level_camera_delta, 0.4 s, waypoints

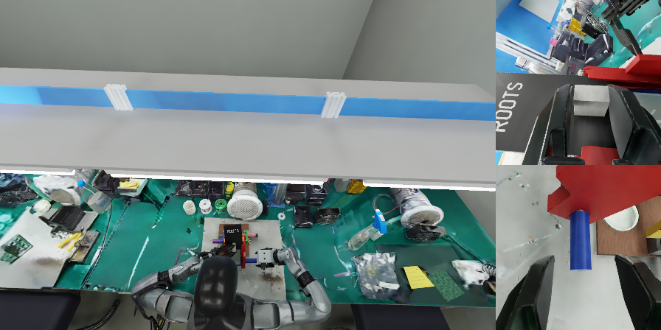R 67 979 259, -72 69 9, -2 -14 99, 44. L -42 892 274, 91 13 40, 10 86 -50, 26. Camera 1090, 2 76 64, 100 -2 0

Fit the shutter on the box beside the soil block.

R500500500500500500499 L499546475488503509474
